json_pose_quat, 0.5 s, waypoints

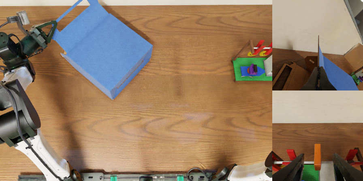R 433 -490 223, 90 0 -43, 0 -100 -1, 42. L 533 325 198, 76 -65 -2, -49 -59 64, 3. Camera 53 36 883, 32 0 -95, 0 -100 0
{"right": {"position": [0.433, -0.490, 0.223], "rotation": [0.004, -0.845, 0.003, -0.535], "gripper": 0.042}, "left": {"position": [0.533, 0.325, 0.198], "rotation": [0.452, 0.713, -0.002, 0.536], "gripper": 0.003}}

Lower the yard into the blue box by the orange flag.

{"right": {"rotation": [0.004, -0.844, 0.002, -0.536]}, "left": {"position": [0.493, 0.260, 0.265], "rotation": [0.311, 0.679, -0.206, 0.632], "gripper": 0.000}}
